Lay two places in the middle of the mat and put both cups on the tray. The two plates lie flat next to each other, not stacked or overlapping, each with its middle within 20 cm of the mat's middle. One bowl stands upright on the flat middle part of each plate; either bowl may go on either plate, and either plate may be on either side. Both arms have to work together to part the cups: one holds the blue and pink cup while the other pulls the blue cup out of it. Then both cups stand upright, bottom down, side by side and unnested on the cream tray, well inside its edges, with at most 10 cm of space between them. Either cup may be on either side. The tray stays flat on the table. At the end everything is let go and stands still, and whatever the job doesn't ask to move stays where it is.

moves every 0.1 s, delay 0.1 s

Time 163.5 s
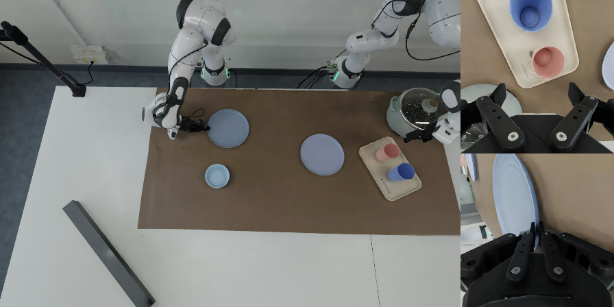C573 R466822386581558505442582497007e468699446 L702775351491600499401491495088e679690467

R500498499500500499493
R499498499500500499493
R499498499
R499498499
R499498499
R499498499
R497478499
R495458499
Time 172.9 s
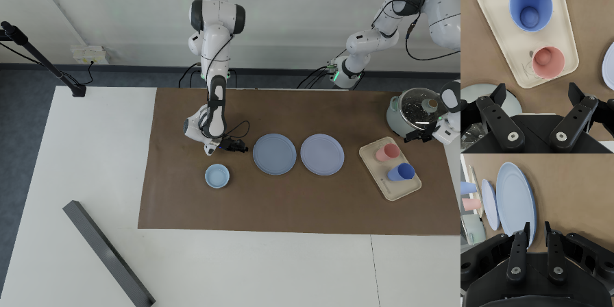C573 R512814353579560488440580506026e481697450 L702775351491600499401491495088e679690467

R461480491504496511513
R466489481504496516500
R466496473504495520500
R473502475504496518500
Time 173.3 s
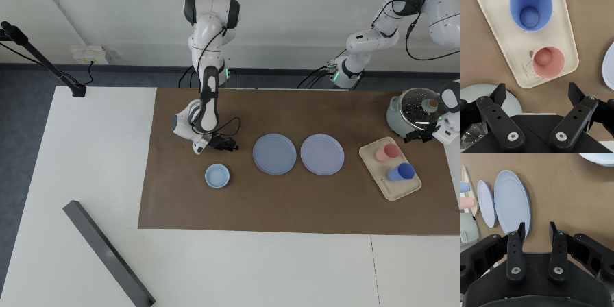C573 R500806351573568490432573504040e477694454 L702775351491600499401491495088e679690467

R471505471504496520500
R467509468504496523500
R472512472504497520500
R470511468504497521500
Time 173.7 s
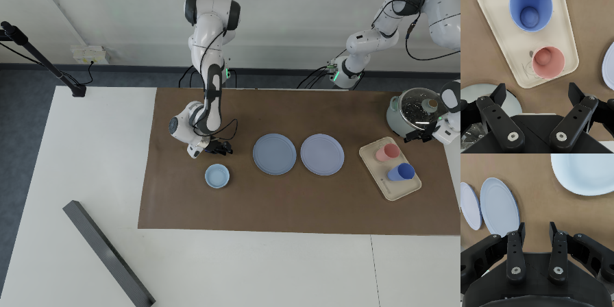C573 R491803343559580493420560502040e478695452 L702775351491600499401491495088e679690467

R466511465504497524500
R470511470504497520500
R469509467504497522500
R465509466505497524500
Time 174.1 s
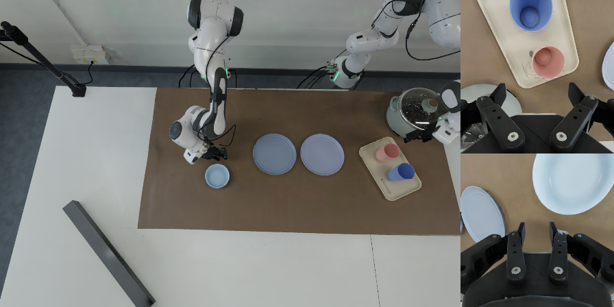C573 R485802337547588494412547500040e480698448 L702775351491600499401491495088e679690467

R470509471505498521500e513521472
R470508470504498521500e513523471
R470508472505497520500
R469508472504498519500
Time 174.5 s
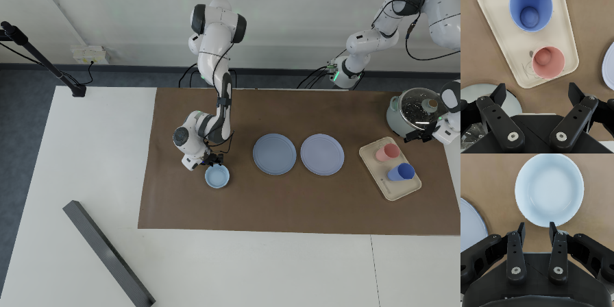C573 R478802330531595496405531497040e483701444 L702775351491600499401491495088e679690467

R475509478504499515500
R477510481505499514500
R478509484505499513500
R479508486505499513500
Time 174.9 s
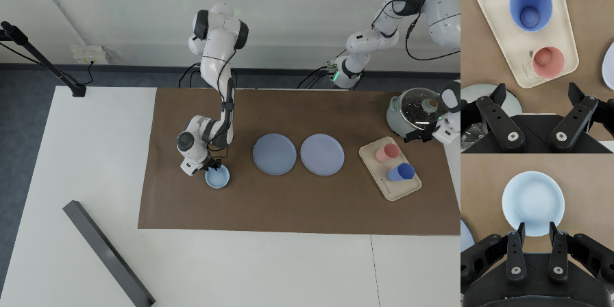C573 R472801323519598496402519495040e485704440 L702775351491600499401491495088e679690467

R480507487505499512500
R482507489505500511500
R483508490505500511500
R483508490505500511500
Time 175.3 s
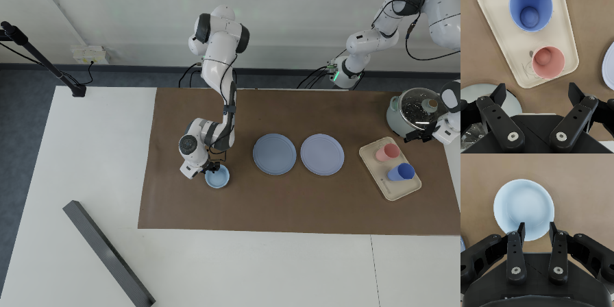C573 R469801321513599496401513494040e486706437 L702775351491600499401491495088e679690467

R483508490505500511500
R485508492505500509500
R488508494505500508500
R489508496505501507500
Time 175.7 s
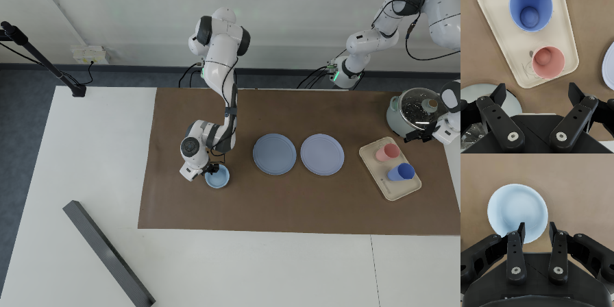C573 R467801319509600496401509493040e487708436 L702775351491600499401491495088e679690467

R490508497505501506500
R490508498505501506500
R491508498505501506500
R492507496504501505500
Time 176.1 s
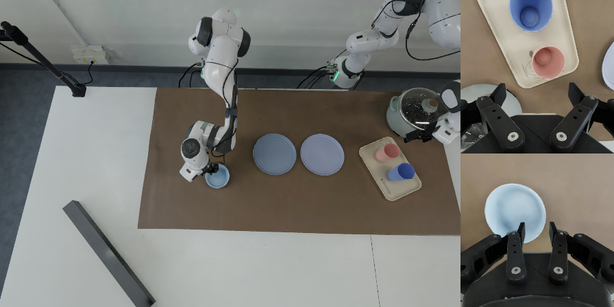C573 R466802319507600498400506494040e487709435 L702775351491600499401491495088e679690467

R495505495502500504500
R498502496
R499499498
R501497501
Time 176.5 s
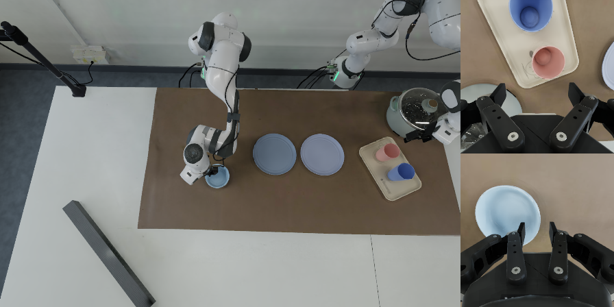C573 R465804317502600501400502494040e488712432 L702775351491600499401491495088e679690467

R501496502
R501497502
R502498503
R502499503
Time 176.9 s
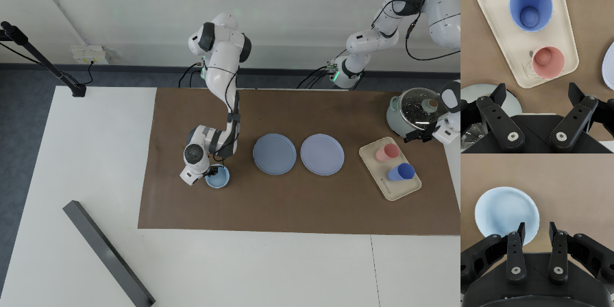C573 R464803317502600500400502494040e488712432 L702775351491600499401491495088e679690467

R502499503
R502499503
R502499503
R502499503
R502500503
R502501503
R502502502
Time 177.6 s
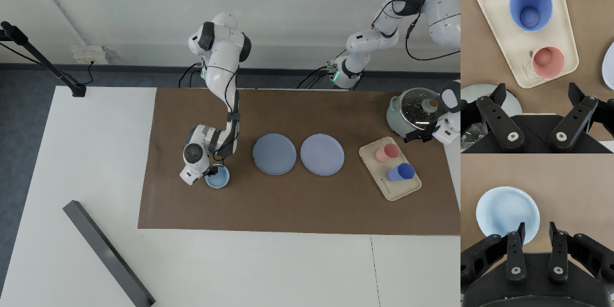C573 R464803317503600500400503494040e488712432 L702775351491600499401491495088e679690467

R502502501
R501501500
hold
hold
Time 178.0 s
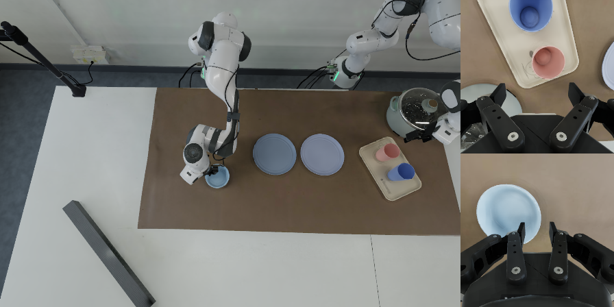C573 R465803318503600501400503494040e488711433 L702775351491600499401491495088e679690467

hold
R499512499
R498525499
R497531498
R497533497
R497527495
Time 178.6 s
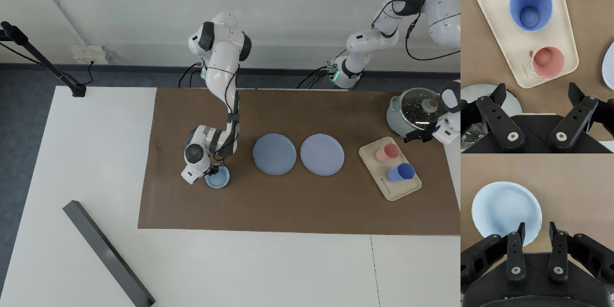C573 R465808320503600501400503495040e488711432 L702775351491600499401491495088e679690467

R497521493
R497514491
R497509490
R497507490
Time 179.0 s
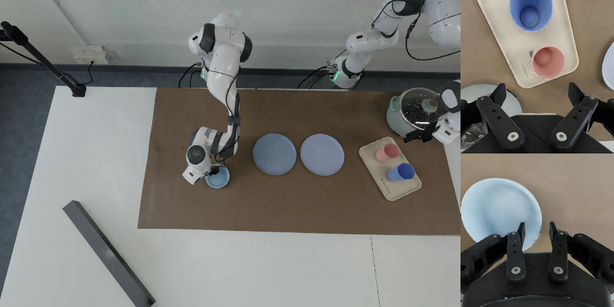C573 R465813320502600502400502495040e489712432 L702775351491600499401491495088e679690467

R497506490
R497506490
R497506490
R497506491499499499460
R497505493499500499460
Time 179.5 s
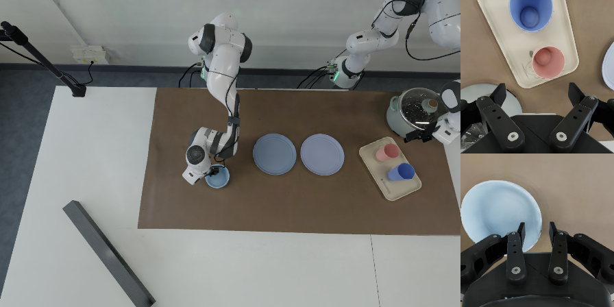C573 R465813320503600501400503495039e489713431 L702775351491600499401491495088e679690467

R498502494500500500462
R499500495500500500477
R501498497500500500491
R501499500501500500495
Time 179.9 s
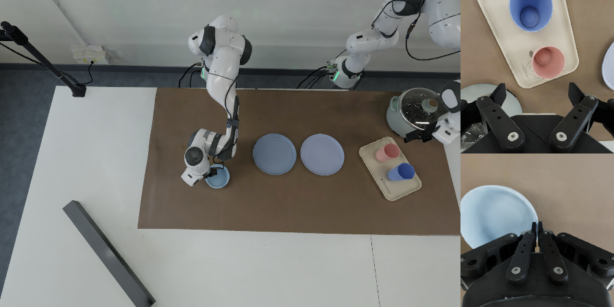C573 R464814318503600500400503494005e489714430 L702775351491600499401491495088e679690467

R500500501501500500495
R500500502501500500495
hold
hold
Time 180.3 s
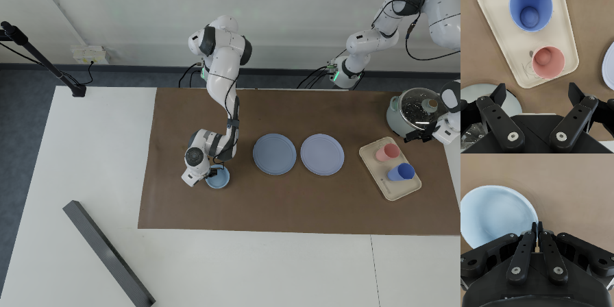C573 R464814317503600500400503494005e489714430 L702775351491600499401491495088e679690467

hold
R500500502
R500485502
R500469502
R500455501
R501445502
R501455504
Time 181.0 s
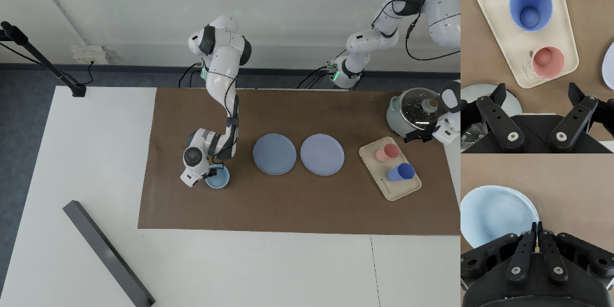C573 R464808317504600501400504494005e488714430 L702775351491600499401491495088e679690467

R501470506
R500484507
R499493507
R499495507501502502495
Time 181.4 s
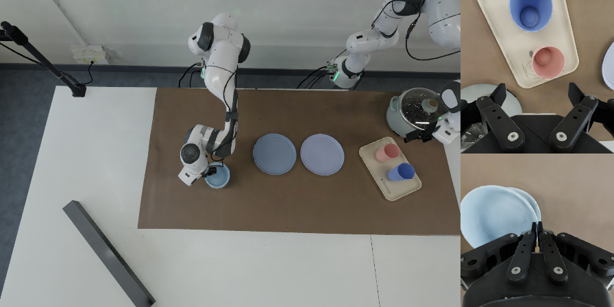C573 R464800316505600500400505493005e487712432 L702775351491600499401491495088e679690467

R500495507
R501495506
R501496505
R501498504
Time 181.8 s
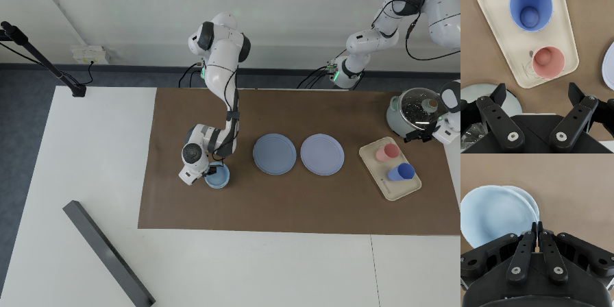C573 R464799317503600501400503494005e487711432 L702775351491600499401491495088e679690467

R500500504
R500501502
hold
hold
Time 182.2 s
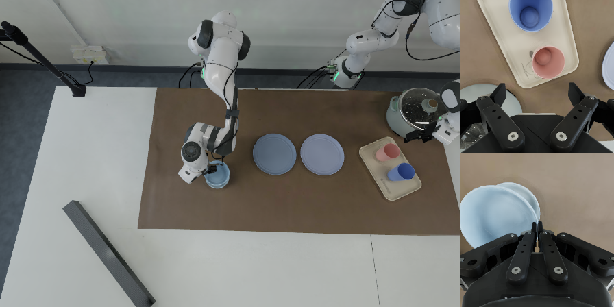C573 R464798318504600501400504495005e487710433 L702775351491600499401491495088e679690467

R500501498
R500501498
R500501498
R499501498
R499501498
R499501498
R499501498
R499501498
R499501498
hold
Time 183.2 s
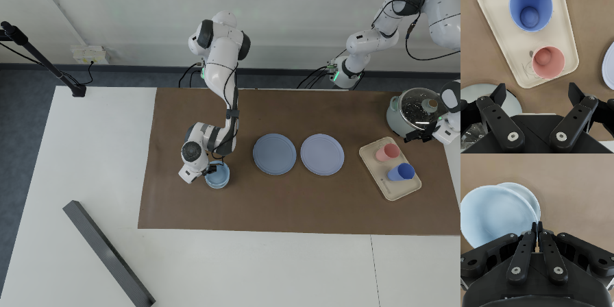C573 R464799318504600501400504494005e487710433 L702775351491600499401491495088e679690467

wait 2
R509501497e503501500
R535501492e511504499
R573502487499500501495e522509499
R617502483e536514499
R656503486498500501495e548521500
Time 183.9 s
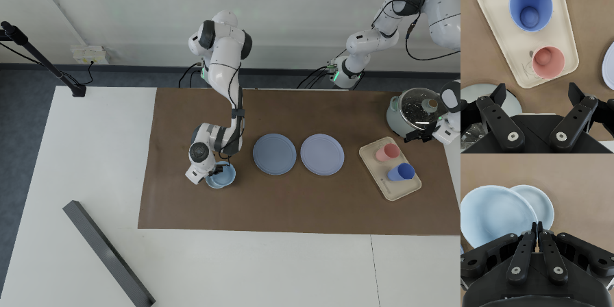C573 R476799317505600500400505494005e490711434 L702775351491600499401491495088e679690467

R618504489e538520498
R631507498e542524499
R646509511499501500495e545528501
R611506509e533523499
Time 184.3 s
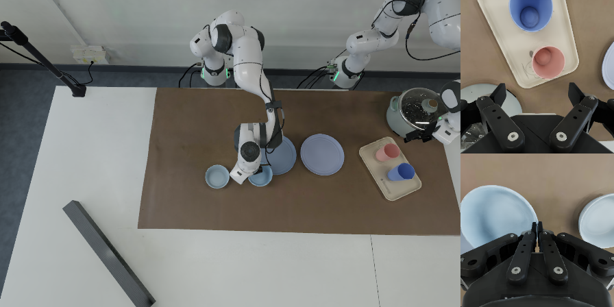C573 R526800319505600499400505493005e505715437 L702775351491600499401491495088e679690467

R631507524e539526504
R642509539501501498495e542528508
R607506531e532524504
R612507542e534526508
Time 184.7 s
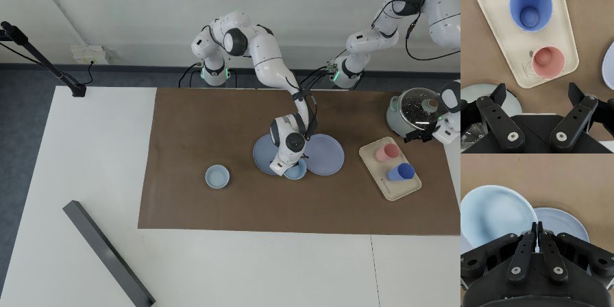C573 R562802328506600498400506493005e515719440 L702775351491600499401491495088e679690467

R605508549502501498495e532526509
R599507552503502498495e529524509
R575505542503501498495e523521506
R542503523503501499495e514517500
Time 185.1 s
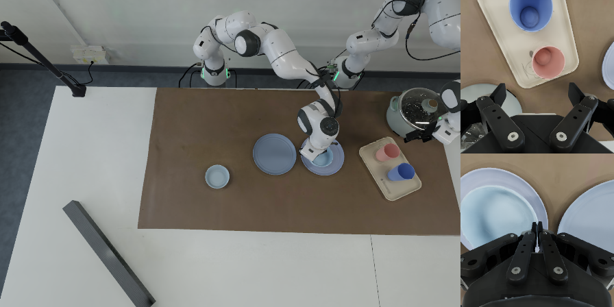C573 R598805347508600498401508493005e524724446 L702775351491600499401491495088e679690467

R516502506503501499495
R502500497503502499495
R499499496503502499495
R501499498503501499495
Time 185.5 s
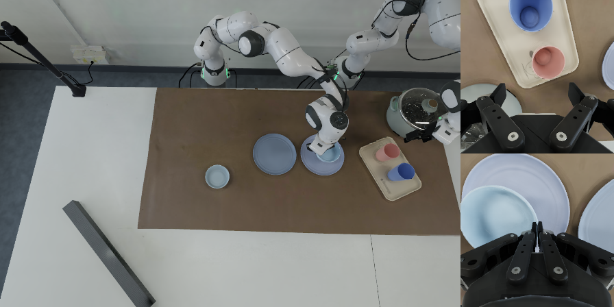C573 R601805349508600498401508494005e526725447 L702775351491600499401491495088e679690467

R503499500503501499495
R504499499
R504500498
R503501498
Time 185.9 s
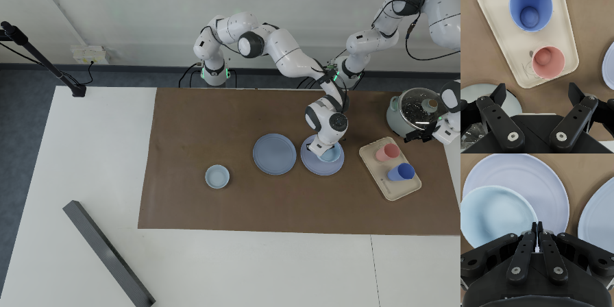C573 R602804349509600500401509495005e526726446 L702775351491600499401491495088e679690467

R501502499
hold
hold
R499498500
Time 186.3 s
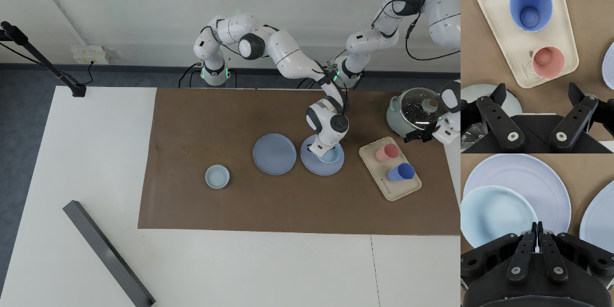C573 R602805348509600500401509495005e527728445 L702775351491600499401491495088e679690467

R499498501
hold
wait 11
R499501502
hold
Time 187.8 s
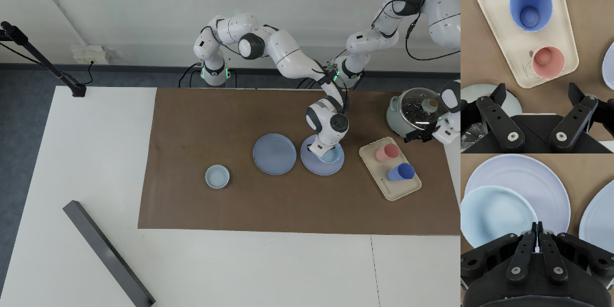C573 R602805348509600500401509495005e527727445 L702775351491600499401491495088e679690467

hold
R501513500
R501526500
R501531499
